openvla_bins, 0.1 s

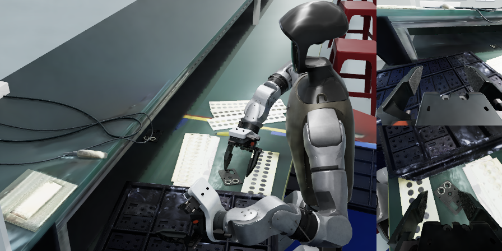R 135 122 1284, -33 93 -15, -85 -23 47, 60. L -33 184 930, -83 4 55, 48 -44 76, 82. Camera 764, 0 -87 -49

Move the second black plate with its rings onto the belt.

126 126 131 127 112 120 185 128 128 128 128 128 128 255
